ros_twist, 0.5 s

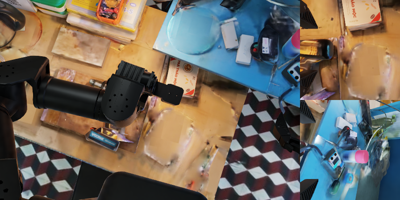R 382 -336 296, 80 22 -56, 29 -96 3, 108. L 334 91 134, 3 4 -100, -99 10 -3, 85. Camera 157 12 1169, 17 4 -98, 25 -97 0

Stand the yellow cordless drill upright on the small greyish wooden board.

right_twist: {linear: {x: 0.000, y: 0.000, z: 0.000}, angular: {x: 0.00, y: 0.00, z: 0.00}}
right_gripper: {position: 0.108}
left_twist: {linear: {x: 0.001, y: -0.003, z: -0.054}, angular: {x: -0.01, y: -0.01, z: 0.00}}
left_gripper: {position: 0.085}
